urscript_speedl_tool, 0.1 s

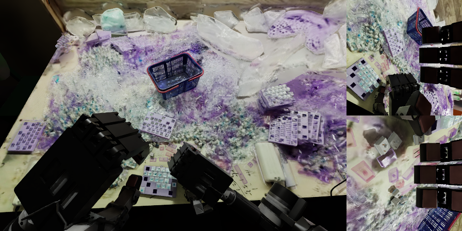R 40 593 135, -86 51 -3, -15 -21 97, 15, tips -21 93 161, -32 111 141, -40 126 113, -37 145 88. L -71 344 83, 97 22 -6, -7 4 -100, 31, tips -20 -100 155, -34 -129 148, -40 -149 123, -38 -168 97. Camera 619, 1 85 53, 100 -2 0

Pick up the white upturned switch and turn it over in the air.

speedl(in_tool([-0.001, -0.008, 0.004, 0.00, 0.00, 0.00]), a=5) # right
rq_move(223) # right
set_thumb([0.000, 0.000, 0.000]) # right
set_index([0.000, 0.000, 0.000]) # right
set_middle([0.000, 0.000, 0.000]) # right
set_ring([0.000, 0.000, 0.000]) # right
speedl(in_tool([0.000, 0.000, 0.000, 0.00, 0.00, 0.00]), a=5) # left
rq_move(191) # left
set_thumb([0.000, 0.000, 0.000]) # left
set_index([0.000, 0.000, 0.000]) # left
set_middle([0.000, 0.000, 0.000]) # left
set_ring([0.000, 0.000, 0.000]) # left
